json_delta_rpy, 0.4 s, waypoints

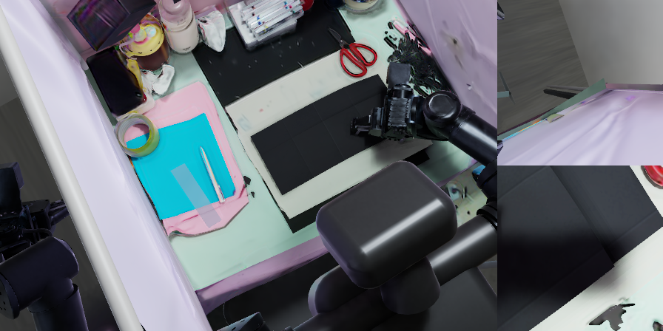R 267 -281 -9, -1 3 -100, -65 -76 -2, 103. L 460 430 289, 52 -23 -82, -40 -92 1, 107. Camera 105 183 1462, 17 -10 -98, -51 -86 0

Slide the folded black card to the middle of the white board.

{"right": {"position": {"x": 8.4, "y": -7.2, "z": -0.6}, "rotation": {"roll": -0.6, "pitch": 0.1, "yaw": 1.9}, "grip": 0.94}}
